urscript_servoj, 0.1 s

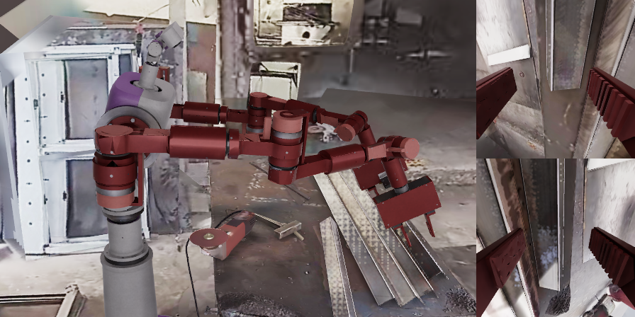R joints 14 91 4 -29 72 68 -58, 849 -159 64, 41 0 -91, 91 0 41, 61. L joints -14 98 3 -31 -73 68 44, 848 118 62, 42 2 -91, -91 -4 -42, 61. Base. Head 0 54. Camera 285 -1559 816, 4 94 -34, 100 -4 0
servoj([0.2423, 1.5859, 0.0759, -0.4987, 1.2562, 1.1902, -1.0109]) # right
rq_move(85) # right
servoj([-0.2504, 1.7189, 0.0541, -0.5430, -1.2790, 1.1889, 0.7621]) # left
rq_move(85) # left
set_base([0.000, 0.000, 0.0000])
set_head([0.0003, 0.9411])

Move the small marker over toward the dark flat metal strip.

servoj([0.3028, 1.5922, 0.1020, -0.4796, 1.2883, 1.2984, -0.9994]) # right
rq_move(91) # right
servoj([-0.2852, 1.7037, 0.0270, -0.6390, -1.2920, 1.2968, 0.6597]) # left
rq_move(169) # left
set_base([0.000, 0.000, 0.0002])
set_head([0.0003, 0.9388])
